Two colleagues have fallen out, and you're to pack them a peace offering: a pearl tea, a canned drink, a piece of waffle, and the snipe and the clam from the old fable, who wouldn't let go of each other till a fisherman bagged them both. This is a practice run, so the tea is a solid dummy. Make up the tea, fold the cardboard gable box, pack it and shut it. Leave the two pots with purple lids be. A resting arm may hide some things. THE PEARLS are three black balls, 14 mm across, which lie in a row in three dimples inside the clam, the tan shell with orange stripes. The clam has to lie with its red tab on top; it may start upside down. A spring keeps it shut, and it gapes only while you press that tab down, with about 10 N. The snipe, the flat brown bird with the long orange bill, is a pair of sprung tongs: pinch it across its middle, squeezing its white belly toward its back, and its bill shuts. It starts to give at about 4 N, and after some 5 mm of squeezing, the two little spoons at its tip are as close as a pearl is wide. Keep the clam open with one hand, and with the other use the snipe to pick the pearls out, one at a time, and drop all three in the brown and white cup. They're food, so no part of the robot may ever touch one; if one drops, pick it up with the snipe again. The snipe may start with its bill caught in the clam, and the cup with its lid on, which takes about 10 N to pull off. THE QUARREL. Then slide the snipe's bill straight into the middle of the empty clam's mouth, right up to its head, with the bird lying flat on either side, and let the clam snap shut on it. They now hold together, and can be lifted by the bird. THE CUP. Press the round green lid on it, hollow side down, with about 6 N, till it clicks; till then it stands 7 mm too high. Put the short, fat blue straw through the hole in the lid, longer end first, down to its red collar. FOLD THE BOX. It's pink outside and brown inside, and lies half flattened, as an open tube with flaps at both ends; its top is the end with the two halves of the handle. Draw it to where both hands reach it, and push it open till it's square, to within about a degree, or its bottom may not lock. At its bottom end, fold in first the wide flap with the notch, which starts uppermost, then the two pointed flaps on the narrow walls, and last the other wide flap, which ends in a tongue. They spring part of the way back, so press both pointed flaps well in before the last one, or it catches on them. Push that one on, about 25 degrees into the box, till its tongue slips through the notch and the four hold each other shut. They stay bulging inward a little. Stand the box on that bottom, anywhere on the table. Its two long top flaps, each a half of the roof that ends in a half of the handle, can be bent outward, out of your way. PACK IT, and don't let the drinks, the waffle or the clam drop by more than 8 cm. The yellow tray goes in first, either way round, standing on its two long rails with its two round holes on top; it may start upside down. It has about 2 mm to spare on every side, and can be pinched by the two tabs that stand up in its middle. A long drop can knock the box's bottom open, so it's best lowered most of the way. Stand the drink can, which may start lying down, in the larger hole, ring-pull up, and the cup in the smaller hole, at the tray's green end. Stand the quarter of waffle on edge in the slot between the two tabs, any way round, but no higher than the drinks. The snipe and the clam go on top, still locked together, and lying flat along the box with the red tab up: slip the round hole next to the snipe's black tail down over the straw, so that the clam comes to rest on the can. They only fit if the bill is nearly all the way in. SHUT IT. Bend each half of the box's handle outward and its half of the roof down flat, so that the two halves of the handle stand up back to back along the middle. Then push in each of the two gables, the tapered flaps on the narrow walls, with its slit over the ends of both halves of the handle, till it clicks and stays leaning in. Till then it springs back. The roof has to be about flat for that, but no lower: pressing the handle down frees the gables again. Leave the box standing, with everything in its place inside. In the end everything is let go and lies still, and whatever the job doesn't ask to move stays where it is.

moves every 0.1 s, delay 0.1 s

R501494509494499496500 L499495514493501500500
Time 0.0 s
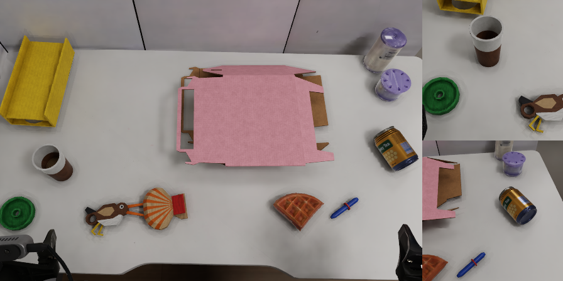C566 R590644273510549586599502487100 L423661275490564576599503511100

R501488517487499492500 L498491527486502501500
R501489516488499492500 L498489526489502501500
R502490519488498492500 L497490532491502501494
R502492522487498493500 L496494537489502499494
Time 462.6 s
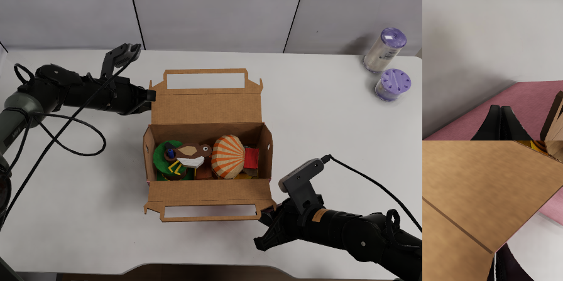C566 R528679288443577529575534557000 L477674346572566522570434472000

R498468520 L504472475
R498470524 L504480472
R498476528 L505486472
R498483530 L505489473
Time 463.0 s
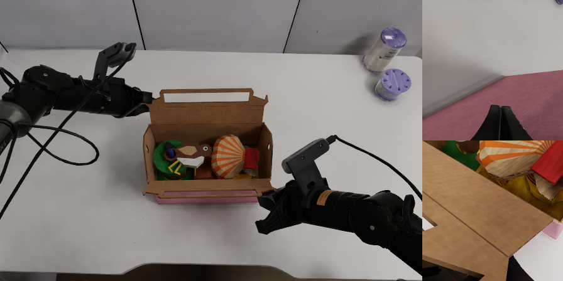C566 R528668294443577529575534557000 L476665340572566524570435471000

R498490528 L504492481
R497493526 L503494489
R497495517 L502495494
R497496510 L502495495
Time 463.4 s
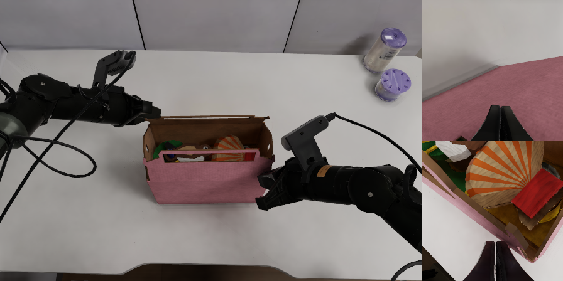C566 R528665302444578528575533557000 L477664335572566523569434471000

R497496506 L497485502504502500514
R498496504 L493475509507503500506
R501489497503499502514 L492462508514504501507
R503483489504497502508 L493451504519506502500
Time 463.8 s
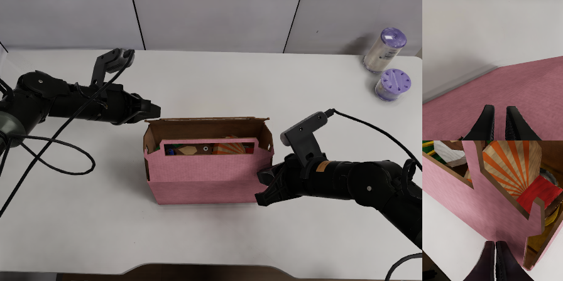C566 R528665303444578528575533557000 L477663336572566523569435469008

R503483488504496502505 L494460501517505503500
R502478485507491501515 L492465497518507505506
R500472483511487500517 L490469494520508507506
R500465480515484500527 L487477491521512510506
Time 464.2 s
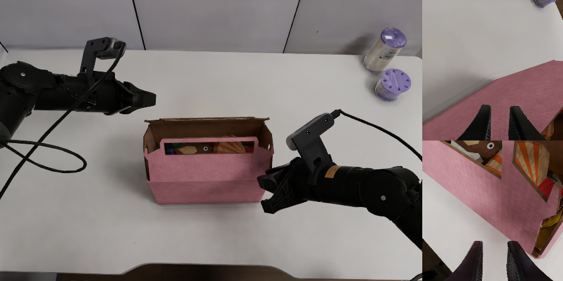C566 R529659299441575529571532563019 L475651337572562530568443454013

R500461480517483500519 L485485489521514511500
R499461481517481500526 L484499486519516513500
R498462482517481499518 L483508484517517514500
R493463488516480498523 L483516481515518515500
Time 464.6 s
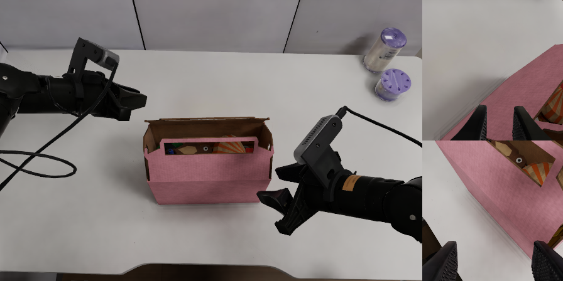C566 R529650294436571531561521577050 L471647334570563533566459437017

R489463494515480498515 L482520480513518515500
R482465505513479496519 L482523479512519514505
R477469513511479495512 L483524478511520514505
R471479522507480494513 L484522479510519512500
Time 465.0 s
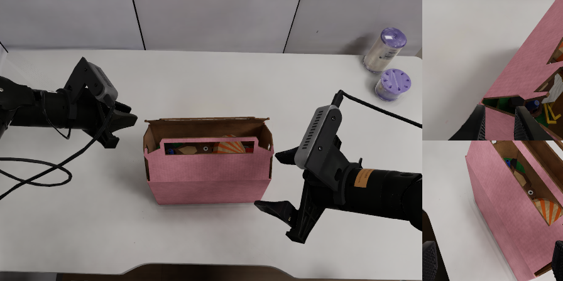C566 R526637293432568528540503591081 L465655328566570528555480419020

R469486527505481494507 L486519480509518511500
R471490526503484495500 L488515482508516509500
R470498526501485495505 L489514482507516508500
R470500526501486496505 L489514481507516507500
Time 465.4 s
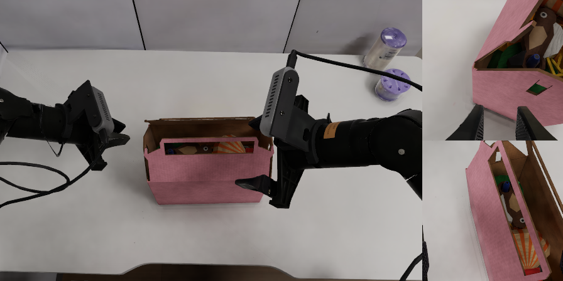C566 R518634304433572518523496597091 L461662323563574522540492409022

R472503525501487496500 L489513482506515506500
R479503517501490497500 L492508486505511504500
R483503513501492498505 L495503492503506503500
R485504511500492499505 L497499495502503501500
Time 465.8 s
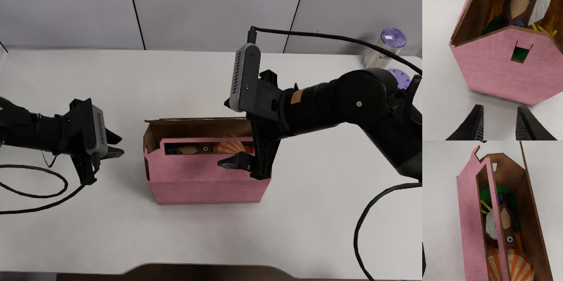C566 R510635312435575511511495599096 L458667318562577517527499404022

R485505511500493499500 L498498497
R487505510500493499500 L498497497
R489503508500495499500 L498497497
R490501505500495500500 L498497497
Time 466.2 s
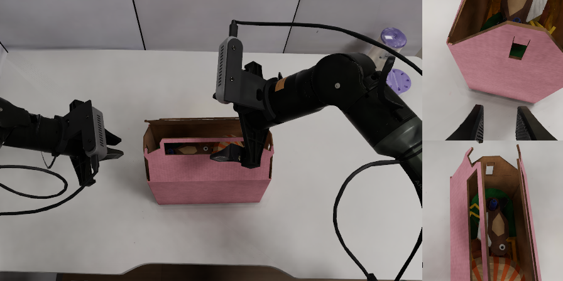C566 R507638316437577507504494600099 L458667318562577517527500404022

R491500504500496500500 L499497497
R491501504501496500500 L499497497
R491501504500496500500 L499497497
R492501504500496500500 L499497497
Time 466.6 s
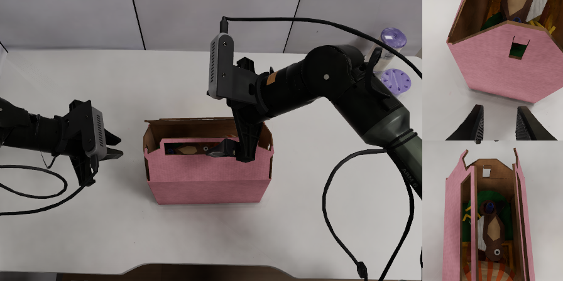C566 R505639318437577506502494600099 L458667318562577517527500404022

R494500502500497500500 L499497497
R496498500 L499498498
R497497499
R497497499
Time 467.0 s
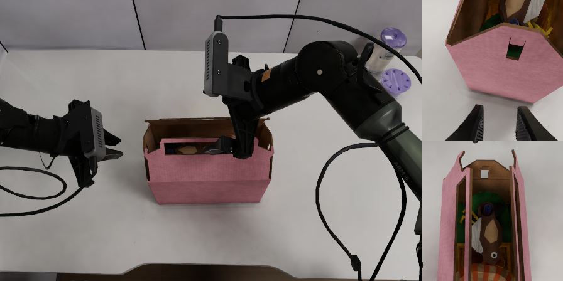C566 R503639320437578504500494600099 L458666317562577517526500403022

R497498499
R497498498
R497498498
R497498499
R498498499
R498498499
R498498499
R498498499
R498498499
R498498499
R498499499
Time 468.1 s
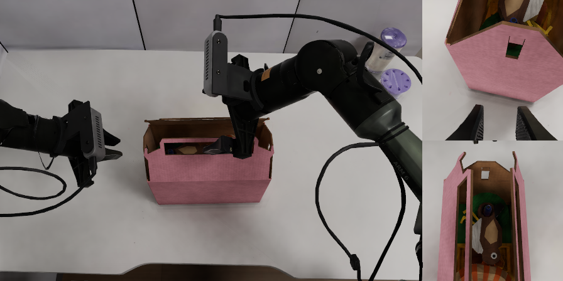C566 R503639320437578504499494600099 L458666317562577517526501403022

hold
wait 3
R499513500497499498500
R499523500495499495500
R499523500495499495500
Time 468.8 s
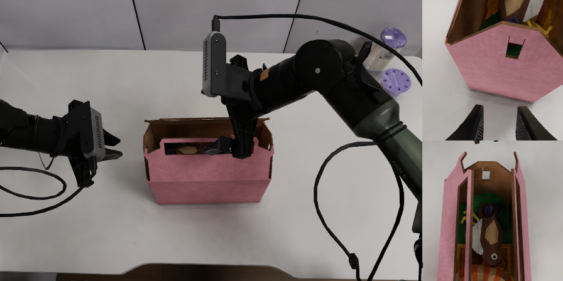C566 R503639320437578503498494600099 L458666317562577517526501403022

R501524500496500495500
R502522500497500496500
R503522500497500496500
R502518502498501497500
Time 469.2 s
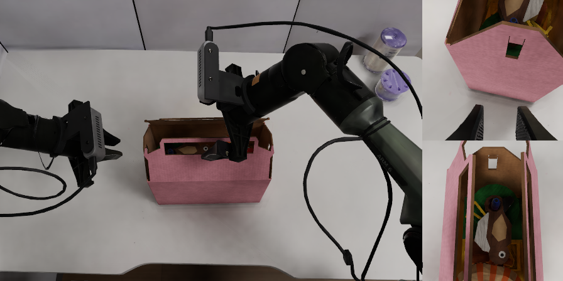C566 R502647319441581498497501600099 L458666317562577517526501403022

R501515503
R501513503
R501513503
R501513503
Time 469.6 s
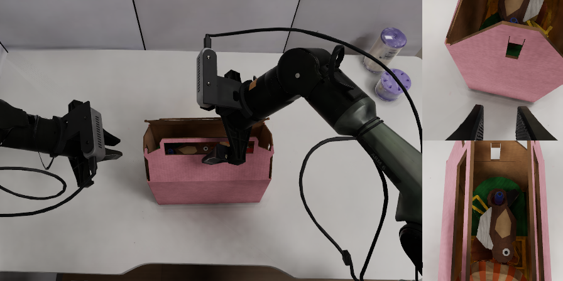C566 R502650319442582496497503600099 L458666317562577517526501403022

R501512503
R500511502
R500507502
R500505502
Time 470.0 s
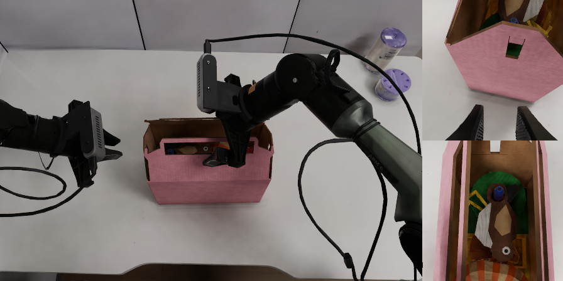C566 R503654319443582496497502600099 L458666317562577517526501403022

R500503502
R500503502
R500502502
R500502502
R500502502
R500502502
R500502502
R500502501
R501502501
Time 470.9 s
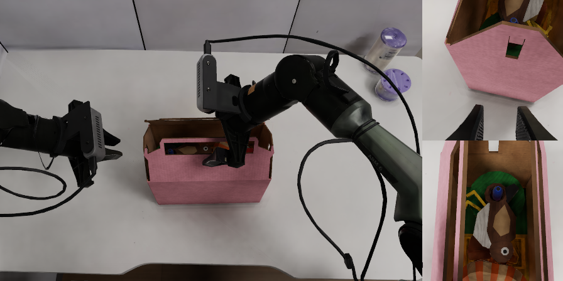C566 R503654320443582497497502600099 L458666317562577517526501403022

hold
hold
hold
R501501500501500500492
R501502500501500500492
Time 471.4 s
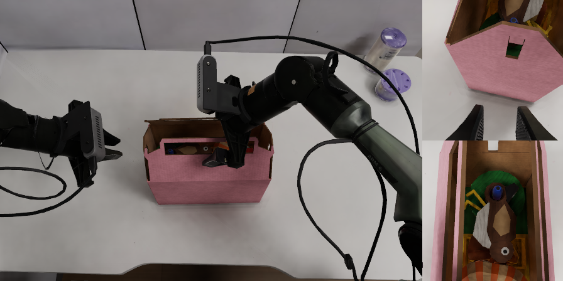C566 R503655320443582497497502600097 L458666317562577517526501403022

R500502500500500500486
R500501501500500500490
R500501500500500500485
R500502500500500500490
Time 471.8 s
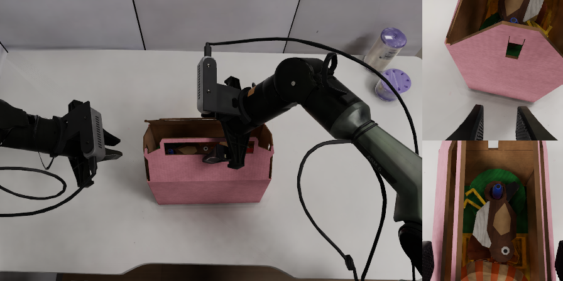C566 R503656319443582497497502600083 L458666317562577517526501403022

R500504501500500500487
R500505501500500500491
R500506501500500500487
R500507500500500500491
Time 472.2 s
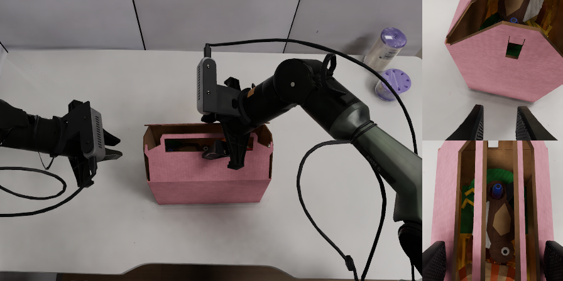C566 R502657320443582497497502600063 L458666317562577517526501403022

R500510500500500500495
R501512500
R501513500
R501514500
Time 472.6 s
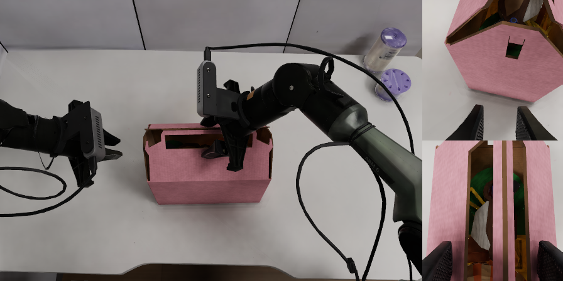C566 R502659320442582498497501600057 L458666317562577517526501403022

R501514500
R502516500
R502515501499500498494
R502514500499500498494
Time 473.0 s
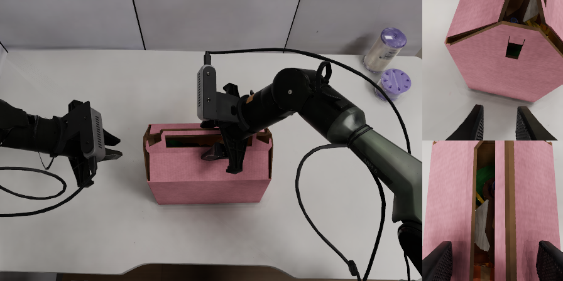C566 R502661320442581498497500600055 L458666317562577517526501403022

R502514499498500498491
R502513499499500499493
R501512499
R501512499
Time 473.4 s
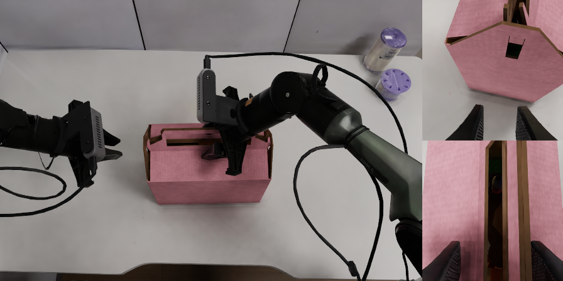C566 R502664320442582498497501600045 L458666317562577517526501403022

R501512499
R502512500
R502512500
R502512499
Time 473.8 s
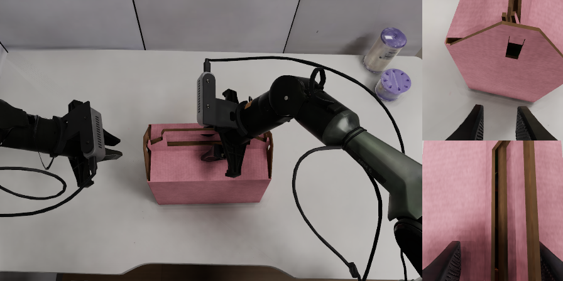C566 R502666320442581498497500600045 L458666317562577517526501403022

R502510499
R502507499
R502506499499500498460
R502506499499500498460
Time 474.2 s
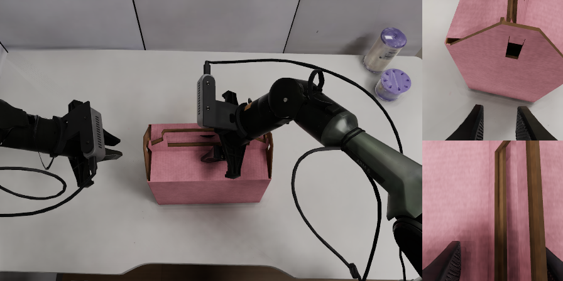C566 R502668320442581498497500600038 L458666317562577517526501403022

R502505499499500498470
R503505500499500498490
R502500501
R502499501
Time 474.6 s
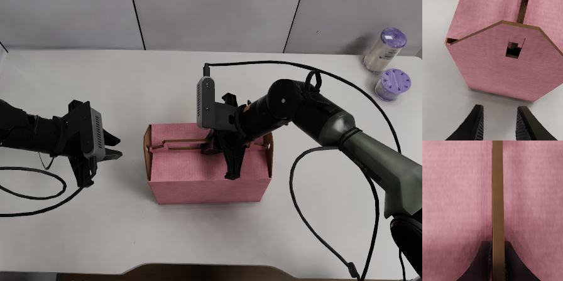C566 R502669319443582497497502600005 L458666317562577517526501403022

R502499501
R502499501
R502499501
R502499501
R502499501
hold
R501499500500499500520
R501499500500500500520
R501486500501500500514
R500472500
